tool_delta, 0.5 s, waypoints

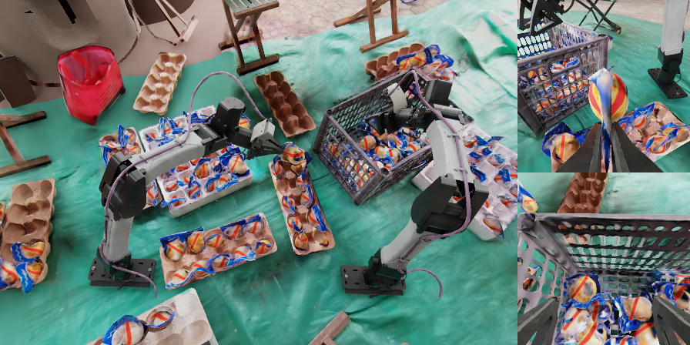R 406 708 594, -44 66 61, 82 2 57, 75. L 78 702 454, 95 26 -19, -19 -2 -98, 7. Camera 966, 2 88 47, 100 -2 0

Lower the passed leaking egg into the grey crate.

R529282464549489452501 L500500500500500500497
